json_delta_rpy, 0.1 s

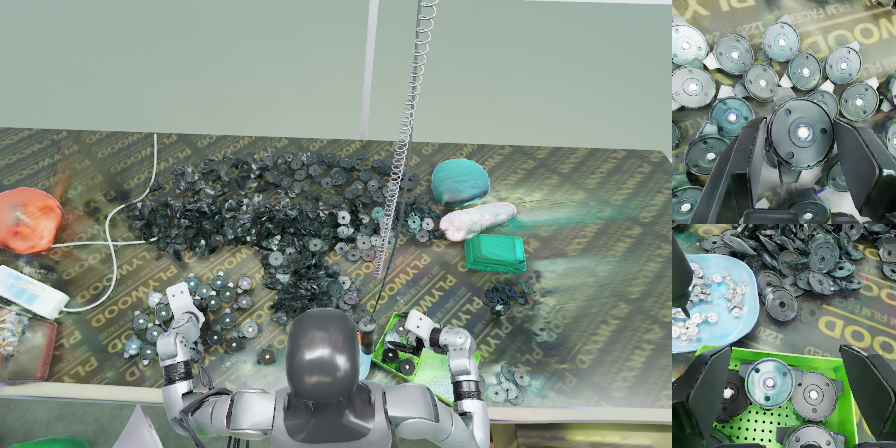R 228 -170 96, 40 74 -54, 89 -44 6, 69. L 304 353 89, 68 16 -72, 34 -94 11, 42. Camera -143 1 1114, 57 -2 -82, -2 -100 1

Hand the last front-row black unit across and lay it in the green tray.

{"right": {"position": {"x": 5.1, "y": 1.8, "z": 5.2}, "rotation": {"roll": -0.4, "pitch": -1.7, "yaw": 0.4}}, "left": {"position": {"x": 11.0, "y": -24.9, "z": 4.0}, "rotation": {"roll": -1.3, "pitch": -2.2, "yaw": -3.7}, "grip": 0.00}}
